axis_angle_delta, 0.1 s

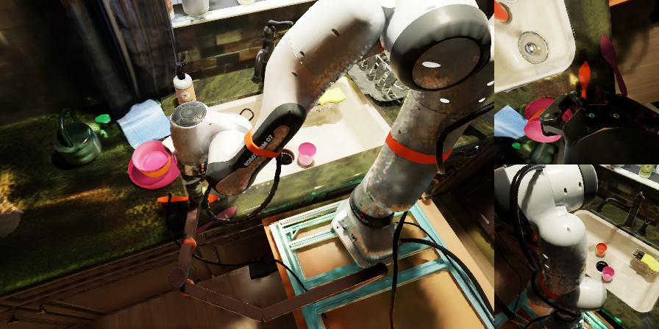R 169 480 63, 3 10 -99, -97 24 0, 45. Camera -244 431 825, 52 -13 -84, -25 -97 0

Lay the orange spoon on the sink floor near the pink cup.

position: 0.1 0.1 -0.5; rotation: -0.39 -0.32 0.86 0.2; gripper: 4.4
